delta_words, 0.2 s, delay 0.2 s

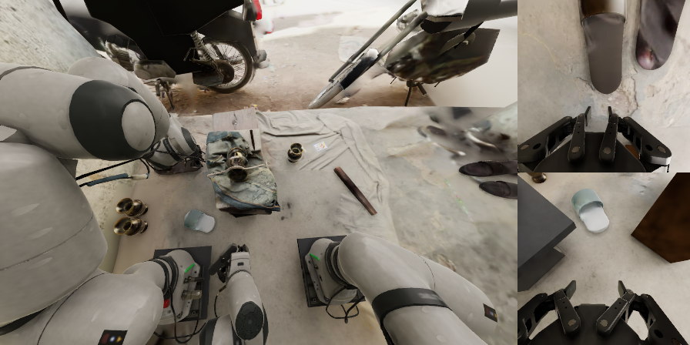R -90 778 -73, -26 91 31, 72 -4 69, 89. L -308 784 409, 11 99 -1, -2 1 100, 40. Camera 864, 4 91 41, 100 -5 0

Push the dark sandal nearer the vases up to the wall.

R right 0 open 1 L right 1 down 7 away 16 tipaway 1 tipleft 1 open 1
